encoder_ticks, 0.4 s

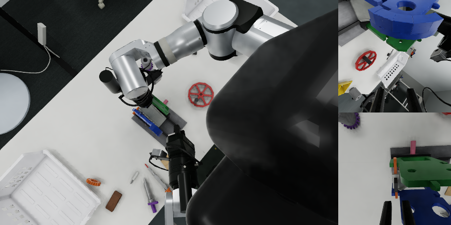R joints -91 -25 75 -68 -74 76 66, 392 11 188, 1 0 -100, -100 -2 -1, 17. L joints 15 33 -42 -135 -2 24 -29, 187 8 227, 60 -64 -47, 64 4 77, 33. Camera 170 86 932, 13 -14 -98, -75 -66 0
1014,1769,2900,1278,1203,2914,2800,17,2220,2421,1575,510,2030,2319,1714,33

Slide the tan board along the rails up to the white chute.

1014,1769,2900,1278,1203,2914,2800,16,1987,2408,1437,602,2148,2572,1527,33
